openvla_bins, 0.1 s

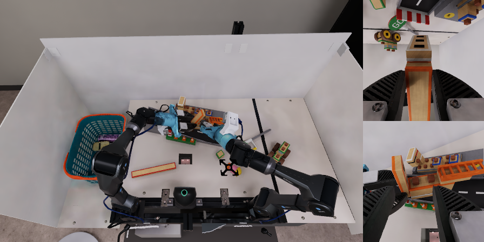R 122 15 886, -30 -38 87, 88 24 41, 49. L 52 4 956, 87 9 48, -20 -83 52, 31. Camera 1006, -2 -56 -83

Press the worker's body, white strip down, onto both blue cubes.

126 128 129 131 128 125 134 128 128 128 128 128 128 0
